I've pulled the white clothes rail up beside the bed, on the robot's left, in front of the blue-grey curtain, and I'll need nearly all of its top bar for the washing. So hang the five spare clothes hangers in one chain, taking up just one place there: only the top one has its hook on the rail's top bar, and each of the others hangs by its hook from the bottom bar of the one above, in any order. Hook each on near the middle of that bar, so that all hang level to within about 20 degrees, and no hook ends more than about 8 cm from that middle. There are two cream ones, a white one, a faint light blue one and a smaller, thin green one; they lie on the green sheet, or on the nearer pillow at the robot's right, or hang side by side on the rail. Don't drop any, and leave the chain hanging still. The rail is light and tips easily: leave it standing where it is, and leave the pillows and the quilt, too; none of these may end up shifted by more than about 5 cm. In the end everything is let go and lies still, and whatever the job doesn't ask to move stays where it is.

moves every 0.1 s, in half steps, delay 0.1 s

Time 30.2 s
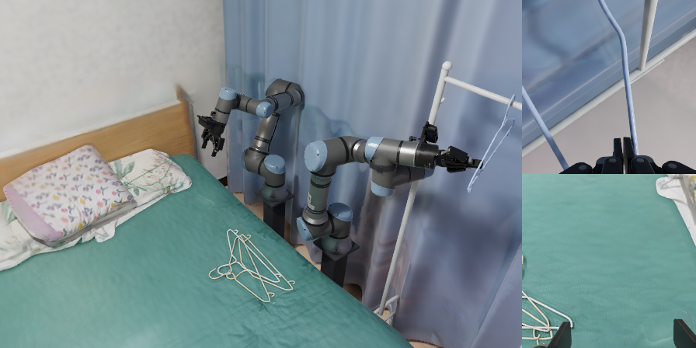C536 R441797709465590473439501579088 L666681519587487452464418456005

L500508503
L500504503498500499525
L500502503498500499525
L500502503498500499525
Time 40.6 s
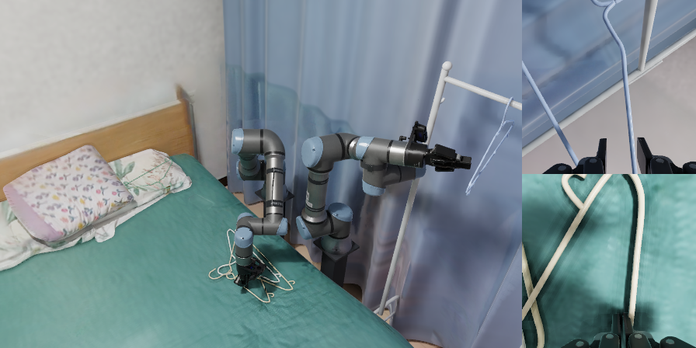C536 R489898590500600500440500420006 L660683523587487452464417457030

R499500502500500500495
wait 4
R499488502
R499476502
R499464502
R500452500
R501444496
R501442496
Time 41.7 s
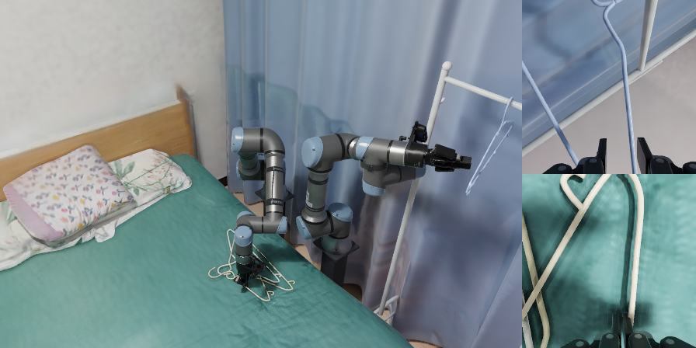C536 R489895591500600501440501420006 L660683523587487452464417457030

R501446496
R501446496
R501446496
R501444496
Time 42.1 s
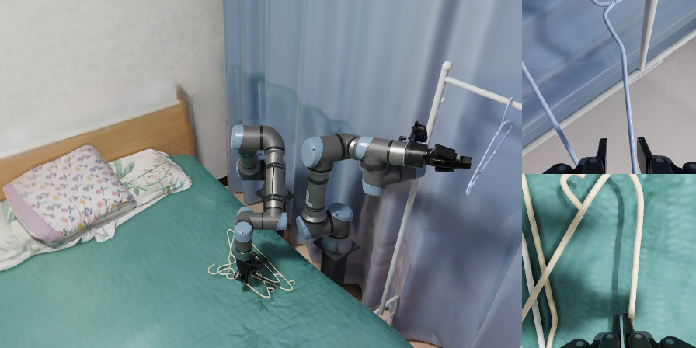C536 R489890590500600501440501420006 L660683523587487452464417457030

R501442496
R501442496
R501442496
R501446496
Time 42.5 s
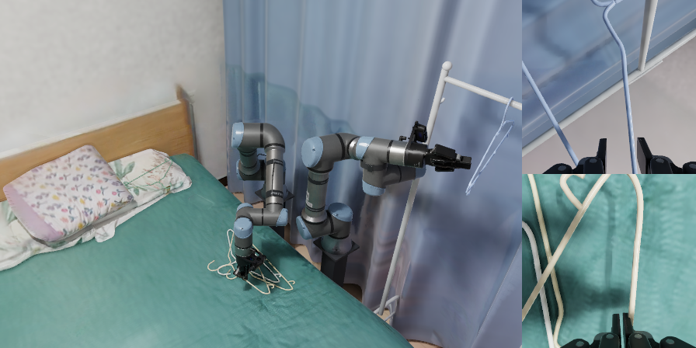C536 R489884590500600501440501420006 L660683523587487452464417457030

R500446497
R500444497
R500444497
R500442497
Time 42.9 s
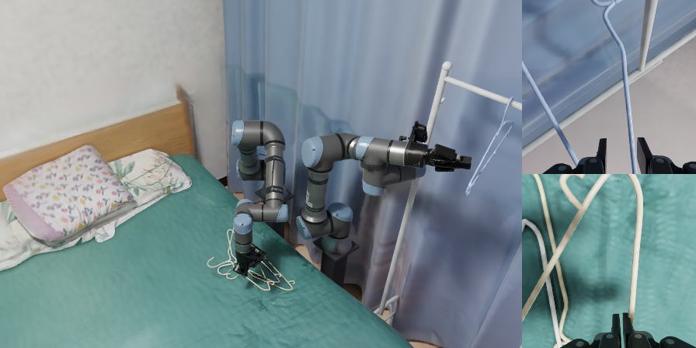C536 R489878590500600501440501420006 L660683523587487452464417457030

R500442497
R501442498
R501446498
R502456497
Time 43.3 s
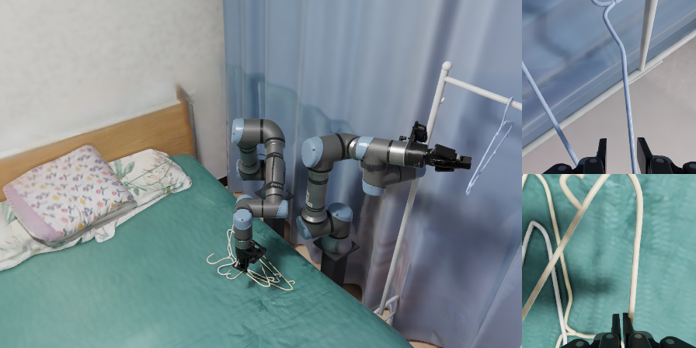C536 R489872590500600501440501420006 L660683523587487452464417457030

R501468496
R501478496
R501486496
R501488498
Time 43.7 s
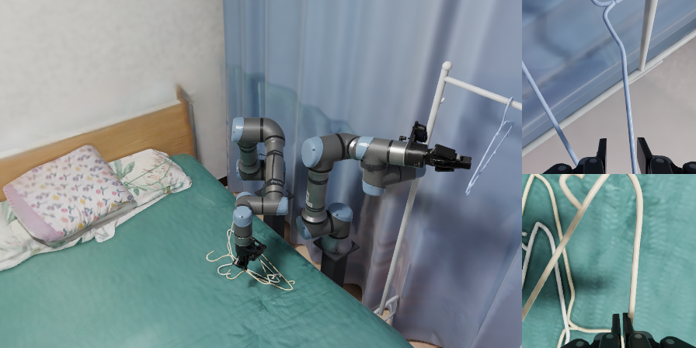C536 R489869590500600501440501420006 L660683523587487452464417457030

R501490498
R501492498
R501494498
hold
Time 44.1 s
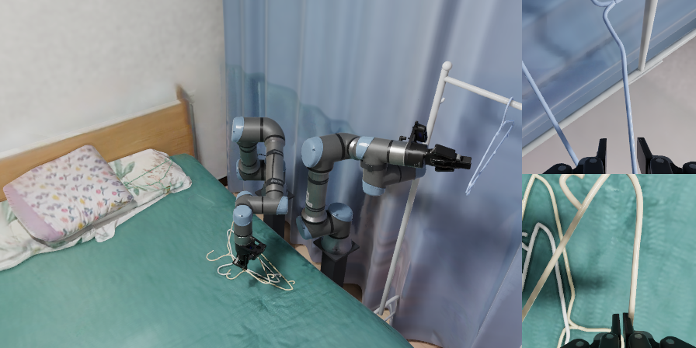C536 R489868590500600501440501420006 L660683523587487452464417457030

hold
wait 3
R499500502500502500495
R496494502502508497495
R492486507503520492495
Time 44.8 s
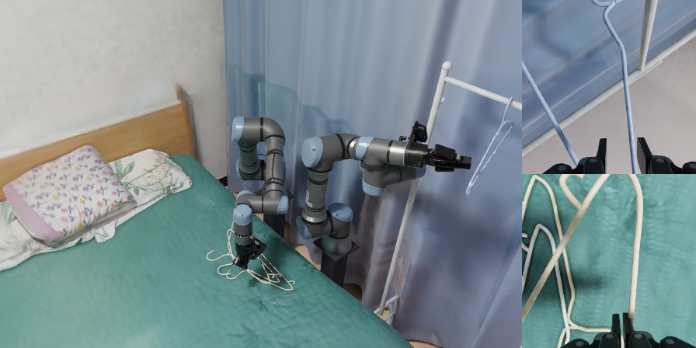C536 R489868590500600500440500420006 L660683523587487452464417457030

R486474512505534486495
R481462519508548479495
R475448524510562473495
R471432529514574468495
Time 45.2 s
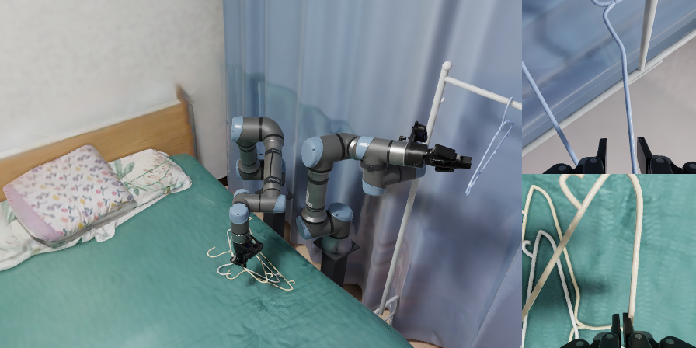C536 R488865591505600502431505428006 L660683523587487452464417457030

R468416533517586463495
R464402535523596459495
R461388539525606456495
R459374542530612453495
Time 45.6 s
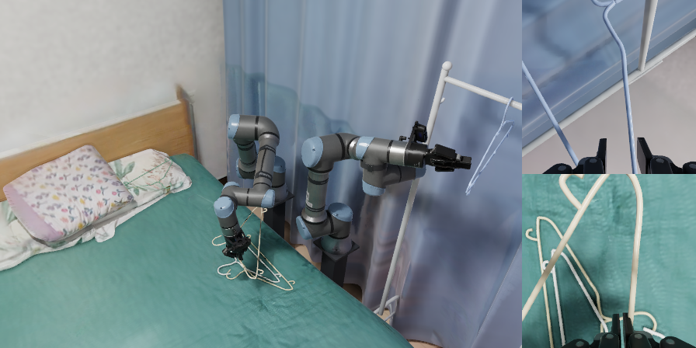C536 R484856595521598504413520456006 L660683523587487452464417457030

R456360542534616451495
R455348544539620447495
R452338544543620445495
R449330545547620443495
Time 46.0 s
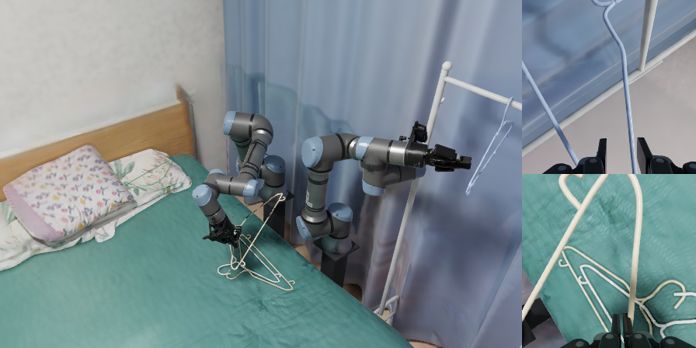C536 R479840600542591502409542504006 L660683523587487452464417457030

R448324544550616442495
R446322542550612442495
R447322541550606442495
R446328540548598441495
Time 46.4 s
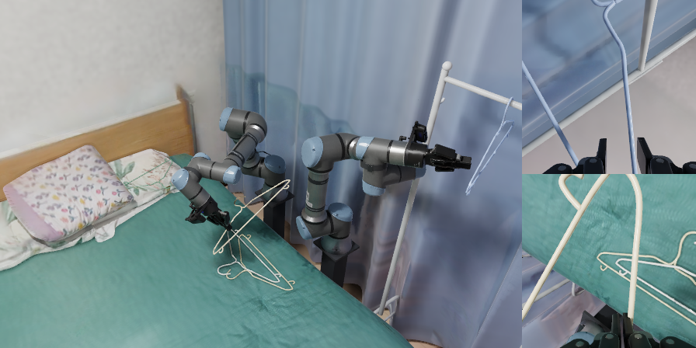C536 R473820605561579494435554554006 L660683523587487452464417457030

R448336536546590445495
R449348535542580447495
R453364530539570451495
R458382526534558458495
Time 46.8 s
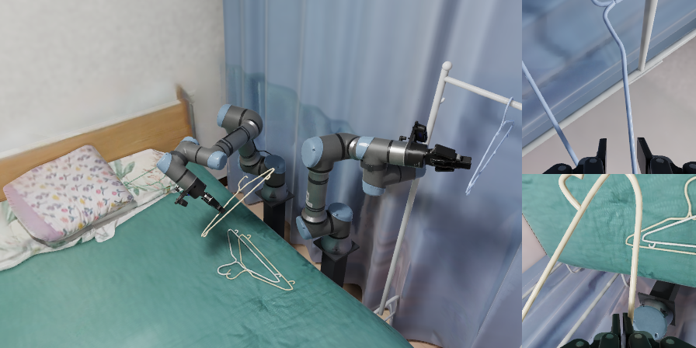C536 R467800609573566481475551582006 L660683523587487452464417457030

R466406522526546465495
R475430517519532474495
R484454511512520484495
R491474506506512492495
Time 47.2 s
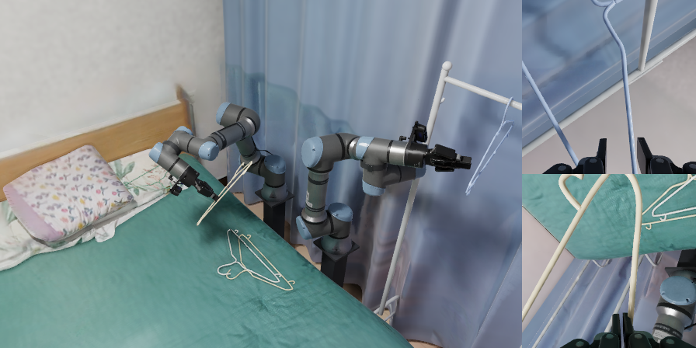C536 R463788612578557473500543590006 L660683523587487452464417457030

R495486504504506495495
R496492502
R497496500
R497496500
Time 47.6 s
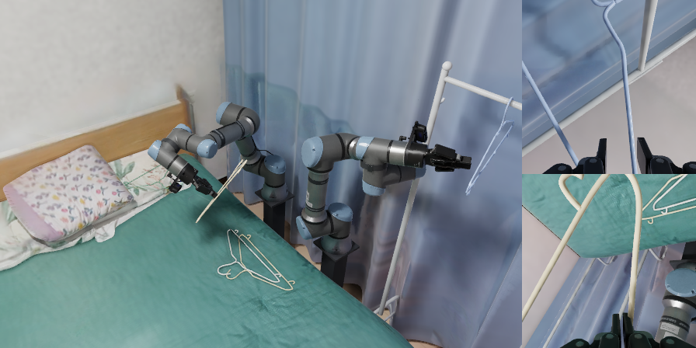C536 R462786612578555472504541591006 L660683523587487452464417457030

hold
hold
hold
R498504499
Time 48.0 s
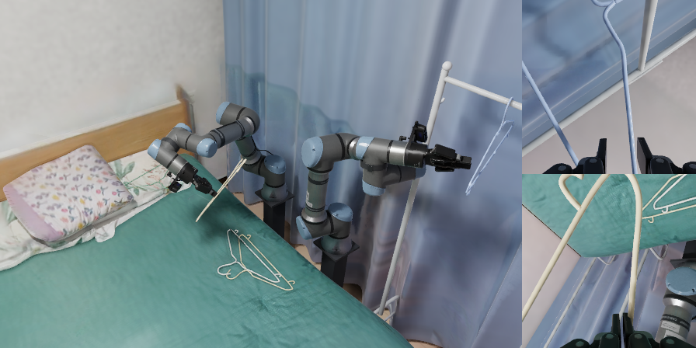C536 R462785613579555471505541591006 L660683523587487452464417457030

R500504500
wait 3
L494500498499504502500
L478500493496512505500
L450500490493524512500
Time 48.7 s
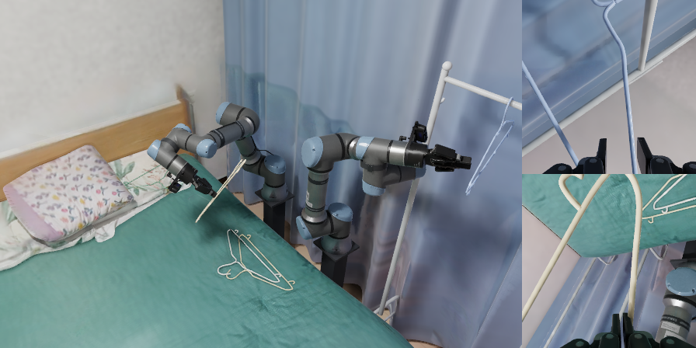C536 R462786613579555471505541591006 L659683523587487452464417457030

L416502485487538520500
L377510484483554533500
L342522488482566544500
L311538497481574556500
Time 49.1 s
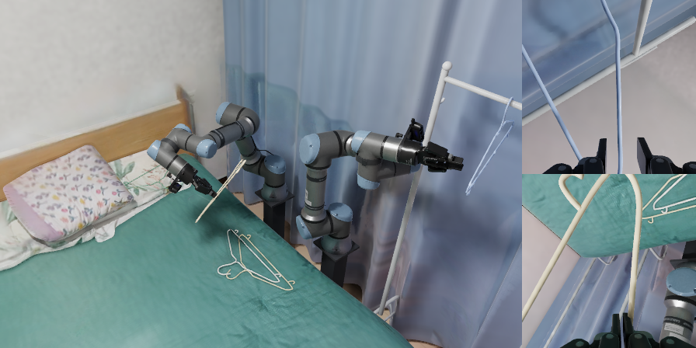C536 R462786613579555472505541591006 L651683522580491441465413466030

L284554512483580567500
L265572528487580578500
L255584548493578584500
L311570544496558566500
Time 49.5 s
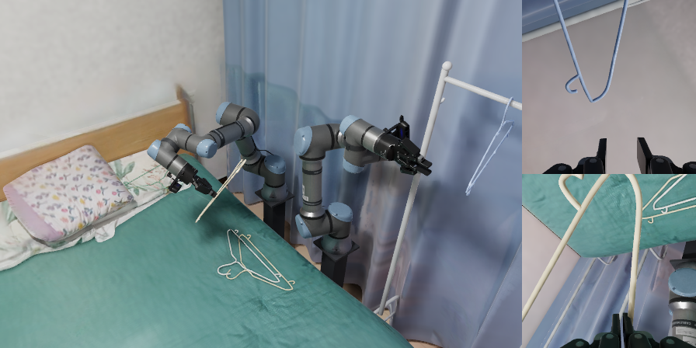C536 R462786613579555471505541591006 L627689522558503418480404482030

L315574555500554567500
L324576563503548567500
L330576568506544566500
L346570567508540560500
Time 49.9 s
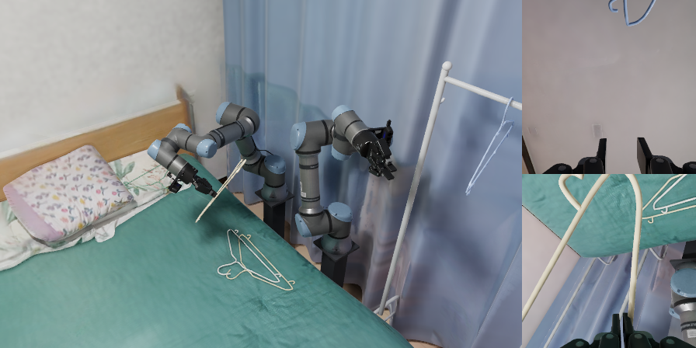C536 R462786613579555471505541591006 L604698528534516407505401485030

L378556557507530548500
L419538539506520532500
L452524524504512518500
L473512513503506510500
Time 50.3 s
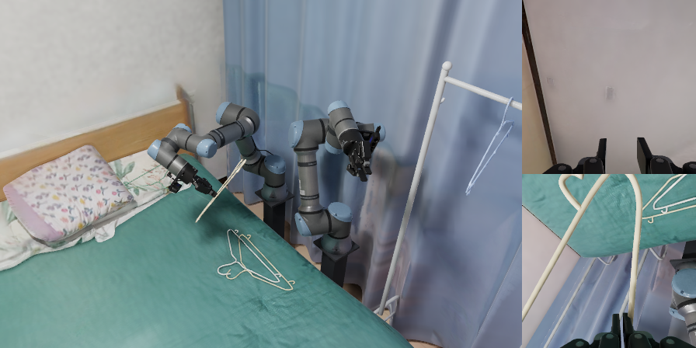C536 R462786613579555471505541591006 L588705535516524404523405480030

L488506506
L493502502
L496502502
hold
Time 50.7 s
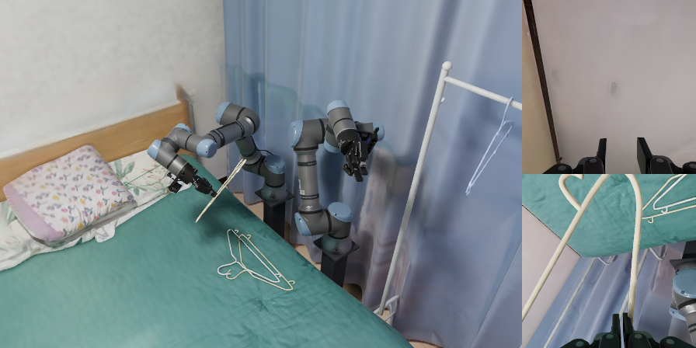C536 R462786613579555471505541591006 L586706536514525404525406479030

L490504500500502503500
L471518499506508512500
L438536499511516526500
L398558504519526544500
